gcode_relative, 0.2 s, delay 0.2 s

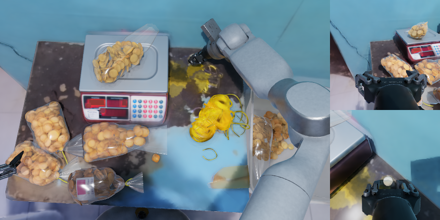R 688 -230 11, 34 29 -89, 65 -76 0, 51. L 305 346 158, 80 -20 -57, -24 -97 0, 102. Camera 114 -116 992, 34 0 -94, 0 -100 0

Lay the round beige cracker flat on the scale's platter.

T1 G91 G1 X-0.1 Y0.8 Z0.1 A0.1 B-0.2 C-0.1 S43.2
